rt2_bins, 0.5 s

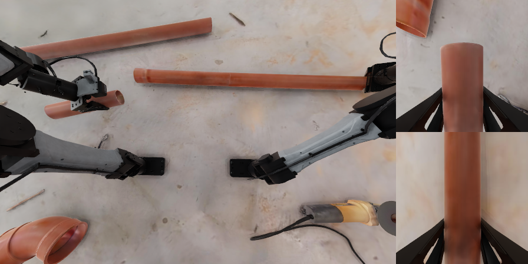R 366 -721 35, 24 -43 -87, -97 0 -26, 52. L 245 365 80, 7 -37 -93, -97 -24 2, 53. Camera 56 -5 549, 16 1 -99, 2 -100 -1

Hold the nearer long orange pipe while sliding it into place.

0 128 128 128 128 127 128 225 138 128 127 133 129 122 221
